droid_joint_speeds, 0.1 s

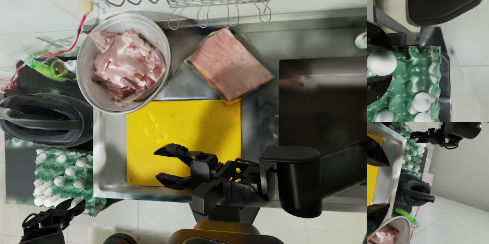R joints -47 -36 67 -154 -51 51 -6, 183 173 461, 7 93 -35, 97 2 24, 60. L joints 78 24 56 -121 -164 -48 44, -39 590 186, 11 2 -99, 4 100 3, 41. Camera 299 7 1081, -1 16 -99, 1 -99 -16

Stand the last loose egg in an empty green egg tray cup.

[0.00, 0.00, 0.00, 0.00, 0.00, 0.00, 0.00, 0.41, -0.47, 0.15, -0.66, 0.71, -0.13, 0.39, -0.34, 0.67]
